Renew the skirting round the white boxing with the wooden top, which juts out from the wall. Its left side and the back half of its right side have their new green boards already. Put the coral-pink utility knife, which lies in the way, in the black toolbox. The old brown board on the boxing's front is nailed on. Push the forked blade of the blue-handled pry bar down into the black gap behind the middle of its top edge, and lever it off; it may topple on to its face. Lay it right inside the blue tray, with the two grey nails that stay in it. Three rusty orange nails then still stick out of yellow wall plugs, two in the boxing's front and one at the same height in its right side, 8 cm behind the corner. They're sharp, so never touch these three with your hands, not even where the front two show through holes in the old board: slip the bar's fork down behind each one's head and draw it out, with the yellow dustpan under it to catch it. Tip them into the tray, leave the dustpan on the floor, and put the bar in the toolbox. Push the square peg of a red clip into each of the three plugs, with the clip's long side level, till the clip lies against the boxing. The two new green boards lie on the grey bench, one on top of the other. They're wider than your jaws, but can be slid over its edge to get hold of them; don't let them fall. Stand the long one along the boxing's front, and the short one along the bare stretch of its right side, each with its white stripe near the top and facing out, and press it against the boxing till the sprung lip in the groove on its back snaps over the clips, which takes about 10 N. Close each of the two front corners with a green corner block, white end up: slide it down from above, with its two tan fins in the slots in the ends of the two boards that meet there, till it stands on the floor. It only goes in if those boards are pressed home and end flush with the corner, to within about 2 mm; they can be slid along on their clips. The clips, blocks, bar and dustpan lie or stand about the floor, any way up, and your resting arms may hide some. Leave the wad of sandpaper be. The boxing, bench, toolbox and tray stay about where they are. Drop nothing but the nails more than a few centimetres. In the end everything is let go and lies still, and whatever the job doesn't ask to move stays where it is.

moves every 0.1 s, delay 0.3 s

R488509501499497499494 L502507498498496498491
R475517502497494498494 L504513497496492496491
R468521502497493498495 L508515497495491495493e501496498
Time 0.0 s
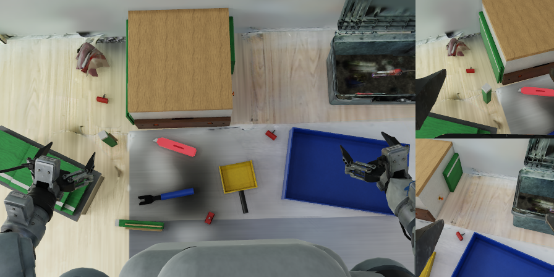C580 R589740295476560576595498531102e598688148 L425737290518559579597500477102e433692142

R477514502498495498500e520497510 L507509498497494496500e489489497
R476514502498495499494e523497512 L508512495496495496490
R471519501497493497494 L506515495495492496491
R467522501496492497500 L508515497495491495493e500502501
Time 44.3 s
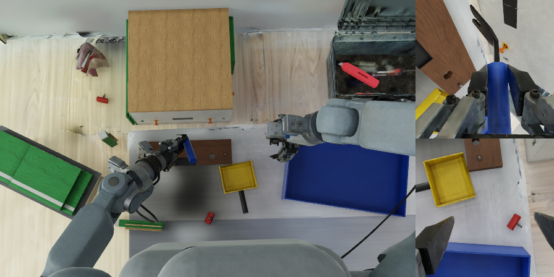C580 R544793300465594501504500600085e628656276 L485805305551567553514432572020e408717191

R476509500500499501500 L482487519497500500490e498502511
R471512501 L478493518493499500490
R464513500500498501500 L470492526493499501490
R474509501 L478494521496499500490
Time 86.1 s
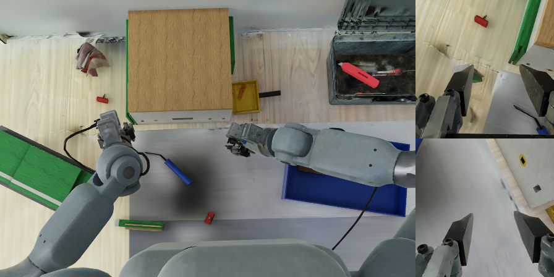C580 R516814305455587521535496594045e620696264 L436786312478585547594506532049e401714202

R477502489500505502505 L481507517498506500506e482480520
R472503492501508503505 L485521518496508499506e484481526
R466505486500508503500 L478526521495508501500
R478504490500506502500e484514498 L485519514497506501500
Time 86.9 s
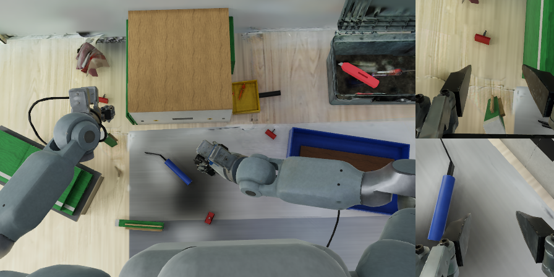C580 R493816296453583531553498585049e608712258 L424792326492590542600504509054e387700218

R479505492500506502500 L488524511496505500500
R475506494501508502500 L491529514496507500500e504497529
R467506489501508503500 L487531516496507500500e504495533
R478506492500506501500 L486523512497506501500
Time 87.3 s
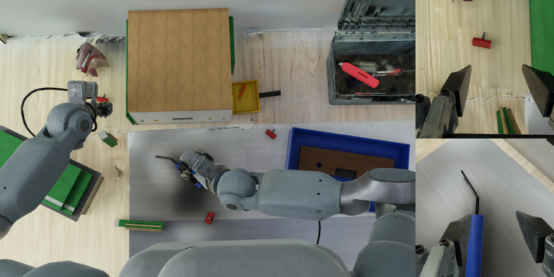C580 R482817291453581536561499580049e599719255 L421802332498592539600503498054e386698227

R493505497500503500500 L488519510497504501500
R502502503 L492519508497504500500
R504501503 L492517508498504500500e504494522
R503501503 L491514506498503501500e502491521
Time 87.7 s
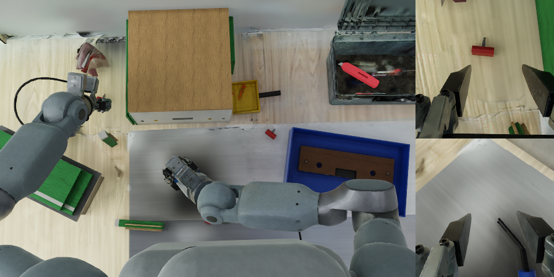C580 R471819287454579541567501574049e590725250 L418812337503594534599501488054e388697237

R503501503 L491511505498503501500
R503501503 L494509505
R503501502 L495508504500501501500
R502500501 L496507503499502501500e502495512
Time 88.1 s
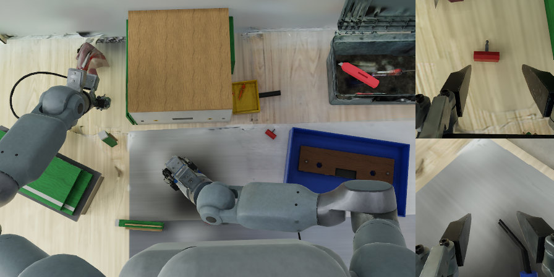C580 R471819287454579541568501574049e590726250 L417819340506595531598500482054e390696244

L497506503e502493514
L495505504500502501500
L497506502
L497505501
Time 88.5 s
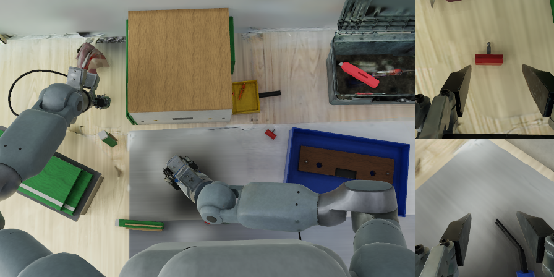C580 R472819288455579542568500573049e590726250 L416822341507595530598499480054e392696248

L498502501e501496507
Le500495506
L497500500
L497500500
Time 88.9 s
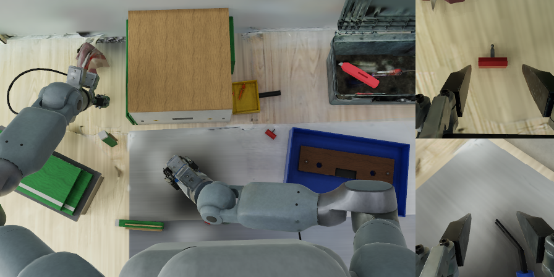C580 R472819288455579542568500573049e590726250 L416823342507595530598499479054e393695250

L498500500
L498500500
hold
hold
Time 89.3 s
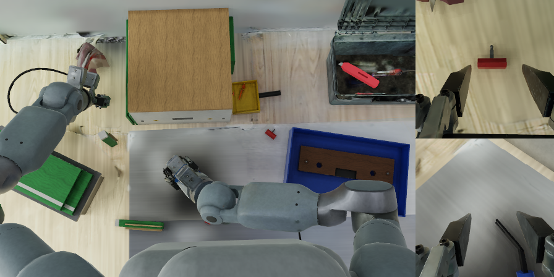C580 R472819288455579542568500573049e591725250 L415823342507595530598500478054e392694251

hold
R514501495
R528502490500498500500
R528504489
R525502488499497500500
R526500486500497501500
R526502489e523492489
R517510491499498500500e512497489
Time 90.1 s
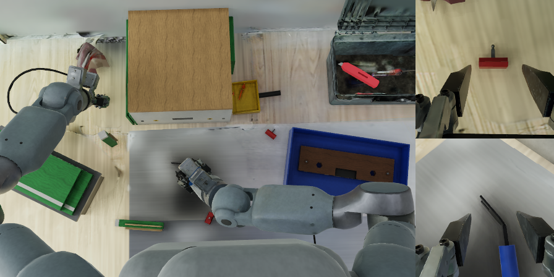C580 R482820285454579541567500574049e599723248 L415823342507595530598500478054e392694251

R509514494
R510517499
R507512499
R502510498
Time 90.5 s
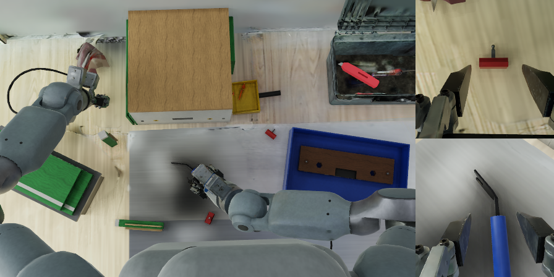C580 R490822282453579540565500576049e606720245 L415823342507595530598500478054e392694251

R498510499
R497509499
R497508499
R498507499
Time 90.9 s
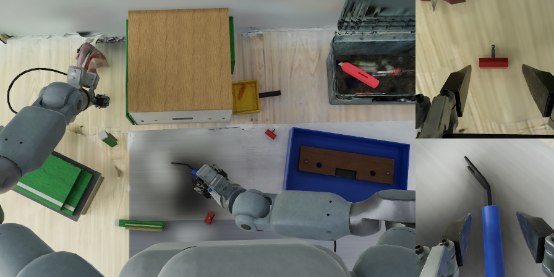C580 R493827282453579540565500576049e606720245 L415823342507595530598500478054e392694251

R498507499
R497507499
R497505498
R498503498500499500460
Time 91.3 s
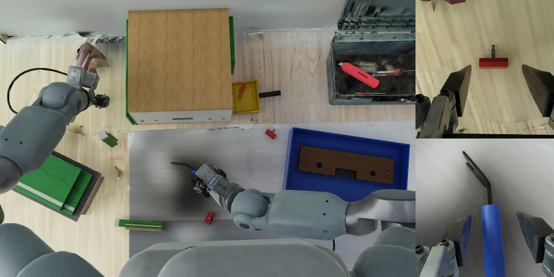C580 R492829283453579540565500576049e604721245 L415823342507595530598500478054e392694251

R498501498500499500460
R498501498500499500461
R498500498500499500479
R498500498500499500481
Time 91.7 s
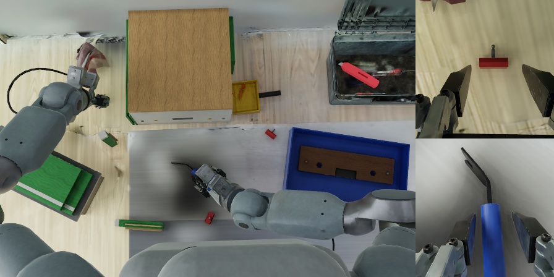C580 R492831283453579540565500576030e603722245 L415823342507595530598500478054e392694251

R498500499500499500481
R499500499500500500481
R500498500
R500496500
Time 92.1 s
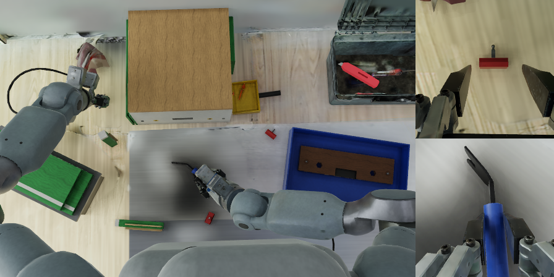C580 R492831282453579540564500577020e603722245 L415823342507595530598500478054e392694251

R500497500
hold
R502499501
hold
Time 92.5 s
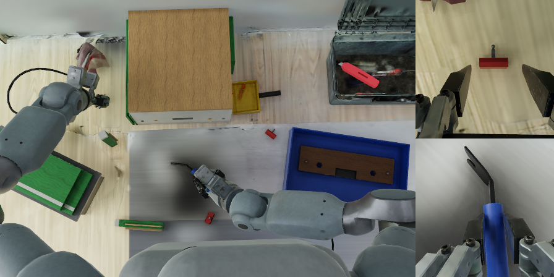C580 R491830282453579539564500577020e603722245 L415823342507595530598500478054e392694251

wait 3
R503482498504496500490
R505463496508491500490
R506461492511488499490
R505466489513486499490
R507471486512485498490e521484499
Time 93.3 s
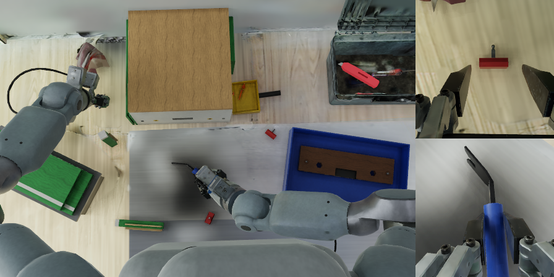C580 R493826282452578541561496579020e606720245 L415823342507595530598500478054e392694251

R509472488512485497490e521483498
R508471488512486496490
R507472487512486496490
R507471488512485495490
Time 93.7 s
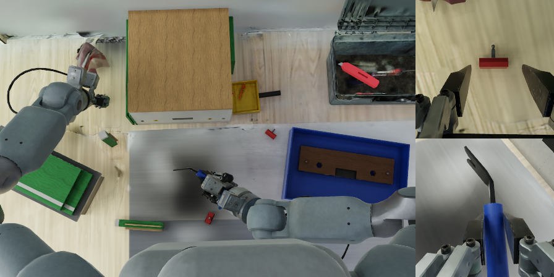C580 R496812279446571545544478587020e616712247 L415823342507595530598500478054e392694251

R509472490512485494490
R509471491512486494490
R510472493512487493490
R512474498511487492490
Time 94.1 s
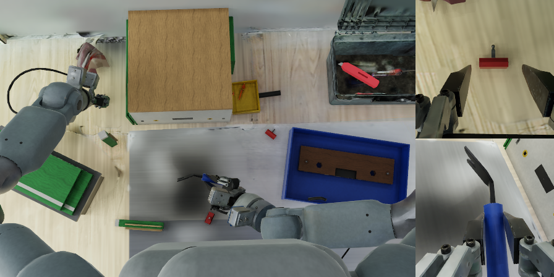C580 R500800275441567546523459588020e623705248 L415823342507595530598500478054e392694251

R514475504511487492490e516475504
R516480513512487491490e515475504
R517486518512488491490
R516491524512489490490
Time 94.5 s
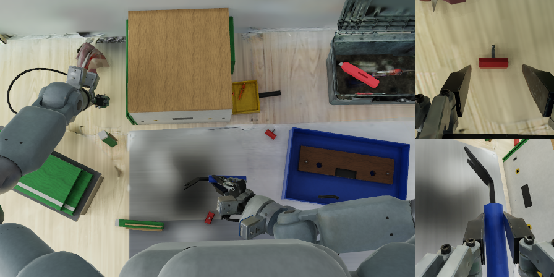C580 R505789274440565546500442582020e629695252 L415823342507595530598500478054e392694251

R516496526512489489490
R515498528513489489490
R517501529513490488490e503488505
R517502529512491487490e502491503
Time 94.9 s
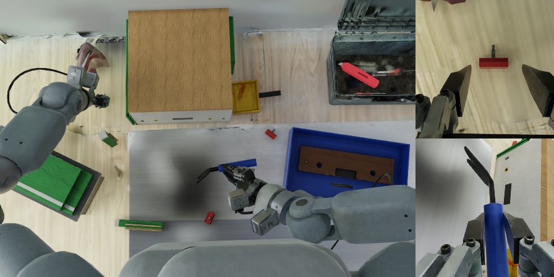C580 R512784282441565547478431568020e633686255 L415823342507595530598500478054e392694251

R517501530513492487490
R516499531514492488490
R516502528512492487490
R515502529513493486490e499498503
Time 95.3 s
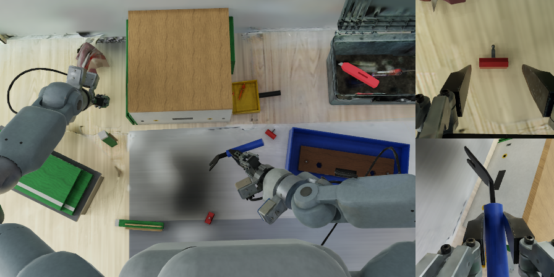C580 R518784293445566551456425550020e634681258 L415823342507595530598500478054e392694251

R515500530514493487490e500502499
R516501529513495488490
R518502530513495487490
R515502529513495486490e498505501
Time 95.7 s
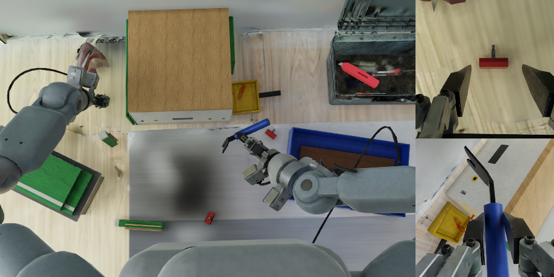C580 R524783305451565557437428528020e633679261 L415823342507595530598500478054e392694251

R517502530514496486490e499509496
R516502532510498491490
R516504534506499494490
R514501537506498494490e501506493
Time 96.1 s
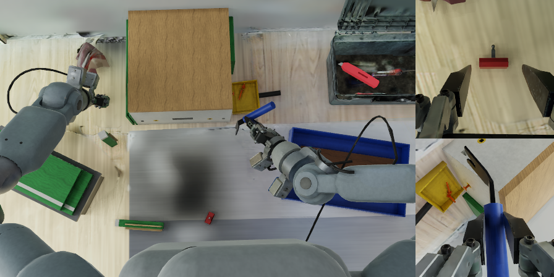C580 R530783317458562567423437509020e632679262 L415823342507595530598500478054e392694251

R505504537504499496490e498514493
R501511536
R495512534
R496507525
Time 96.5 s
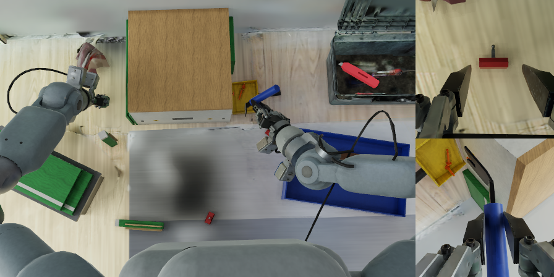C580 R535784330461559571417444501020e631681262 L415823342507595530598500478054e392694251

R494507519e492515499
R489509516e491519497
R489509513
R493508511
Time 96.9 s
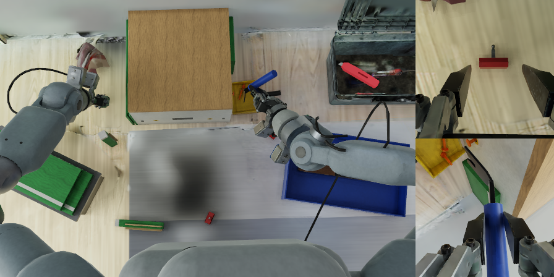C580 R533788341462559571417445501020e627686264 L415823342507595530598500478054e392694251

R495506509
R495505507
R495504506e496510496
R496504505e497511494
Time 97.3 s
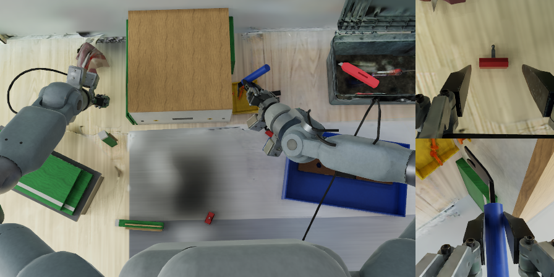C580 R529791346462559572417445501020e624691264 L415823342507595530598500478054e392694251

R498504505
R497504505
R496504505
R498503503
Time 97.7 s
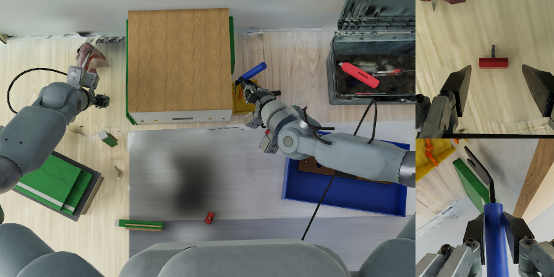C580 R527792348462559572417445501020e622694264 L415823342507595530598500478054e392694251

R499501501
Re500504495
Re500504495
hold
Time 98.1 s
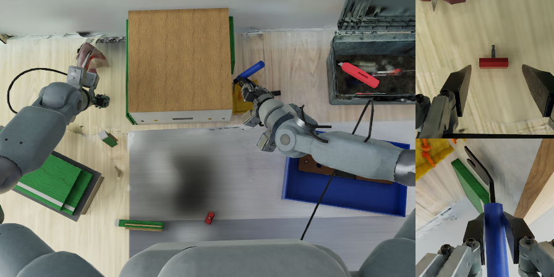C580 R526793349462559572417445501020e621695264 L415823342507595530598500478054e392694251

R502501501
hold
hold
hold
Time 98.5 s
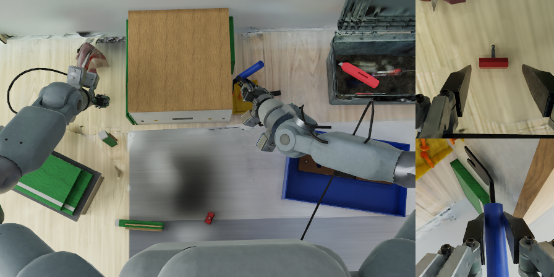C580 R525793349462559572417445501020e621696263 L415823342507595530598500478054e392694251

hold
R499504499
R498507497
R496508496
R495508495
R497512496e496511493
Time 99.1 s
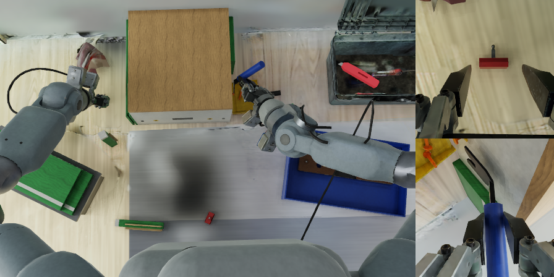C580 R526794349463559572416445502020e621697263 L415823342507595530598500478054e392694251

R497514496e495513491
R499515498
R498514499
R501508499
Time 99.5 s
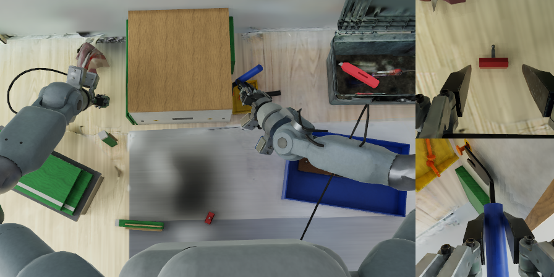C580 R525798348463559572416445501020e619700262 L415823342507595530598500478054e392694251

R504502500
R505499501
R507499500e504502492
R507500500e505502491
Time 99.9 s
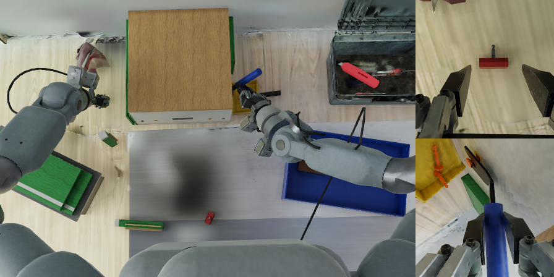C580 R525803347462559572416445501020e618703260 L415823342507595530598500478054e392694251

R509501501
R511501502
R513501502
R514501502
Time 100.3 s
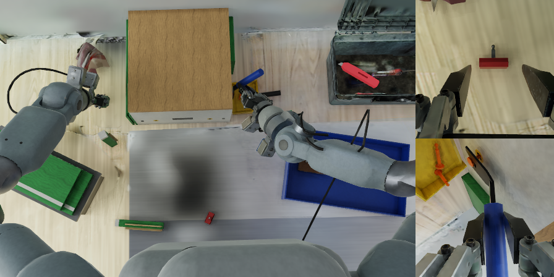C580 R526802347461558571417444501020e619703258 L415823342507595530598500478054e392694251

R512500502
R506499501
R505499500
R503500500
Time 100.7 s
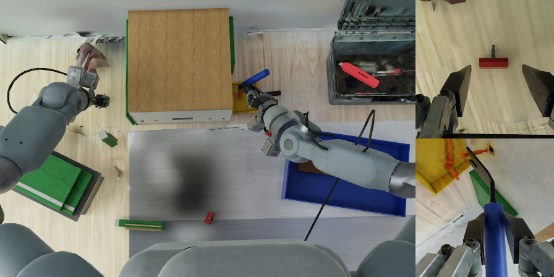C580 R531803347463559572416445501020e620702257 L415823342507595530598500478054e392694251

R503500500e502502494
R504499500e503502493
R504499500
hold
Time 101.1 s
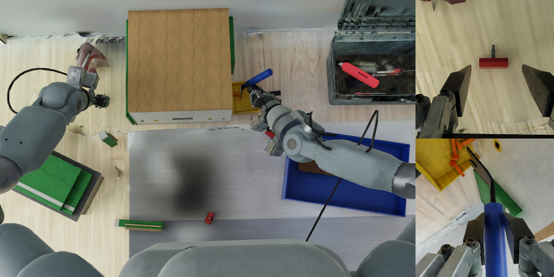C580 R533803347463559572416445501020e621701257 L415823342507595530598500478054e392694251

R498499500
R498499500
hold
hold
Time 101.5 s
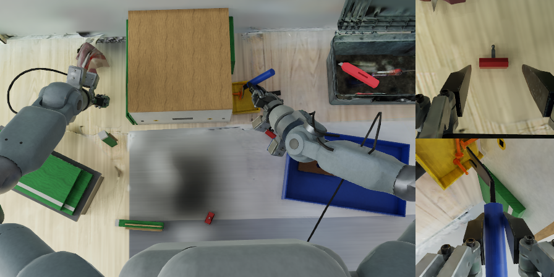C580 R534803348463559572416445502020e623701255 L415823342507595530598500478054e392694251

hold
R508487503498504504490
R517474506496508506490
R527476511494512508490
R529483512493514510490
R531488513493514510490
R532489512493514509490
R532488512493514509490
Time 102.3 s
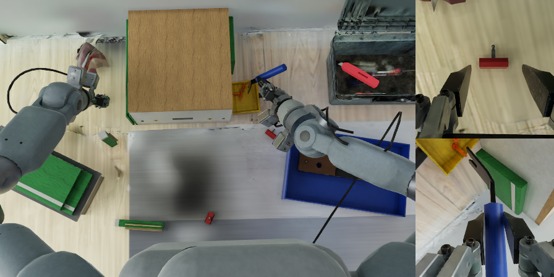C580 R542796350466561572424438517020e627697252 L415823342507595530598500478054e392694251

R531489511492514510490
R532490512492515509490e507497488
R533489513493515509490e506498489
R532489512493515510490
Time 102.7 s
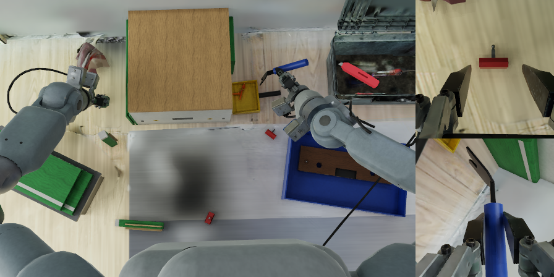C580 R554791354472564571439431539020e631694248 L415823342507595530598500478054e392694251

R534490511492514509490
R535490512492514509490
R536490514493515509490
R535489514493515509490
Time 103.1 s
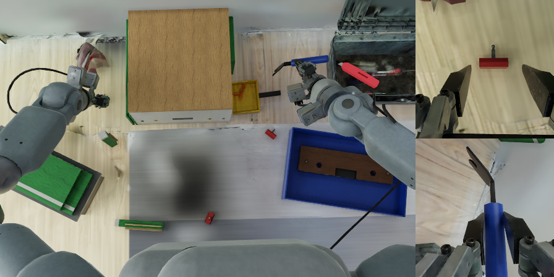C580 R567787359477569569460429558020e634692245 L415823342507595530598500478054e392694251

R535490513493515509490
R536490513493515509490
R537491511492515509490
R538492510492515508490e500501497
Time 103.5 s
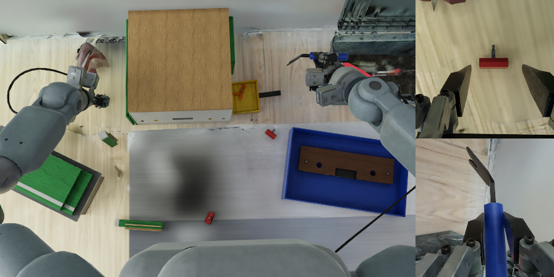C580 R579784363480574564484433572020e636690243 L415823342507595530598500478054e392694251

R539494509493515508490e500503497
R537497506493515510490
R537500503492515510490
R539502501492515509490
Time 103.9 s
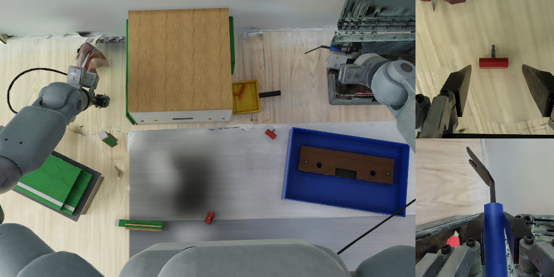C580 R593780367483579559509441580020e637689243 L415823342507595530598500478054e392694251

R540502501492515509490
R540503499492515509490
R540503499492516509490
R538505498492515509490
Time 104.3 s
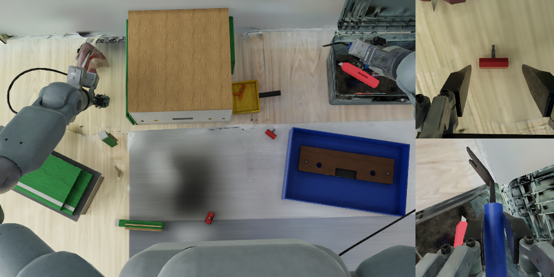C580 R606781367483583553534454582020e637689243 L415823342507595530598500478054e392694251

R536505498492515510490
R533514498493514508490
R529523499494512507490
R516520498496507505490e489513509
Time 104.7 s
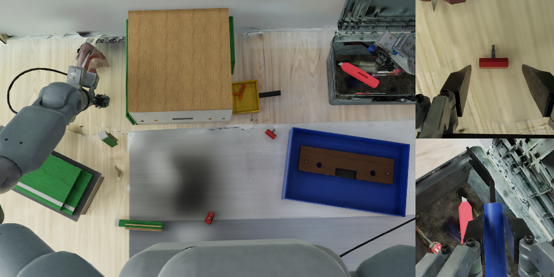C580 R621783366482586547556470577020e636689245 L415823342507595530598500478054e392694251

R508523500499503502490e488514507
R502530501
R500539497
R502526497
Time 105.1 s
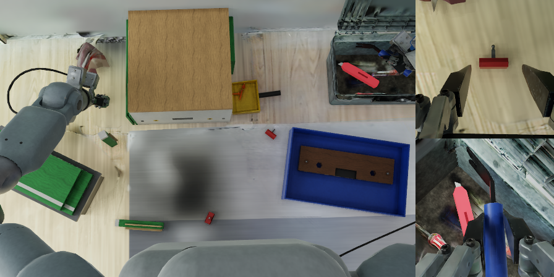C580 R630790366481588544568480571020e632693248 L415823342507595530598500478054e392694251

R503523498
R503524501
R501527498
R502522498
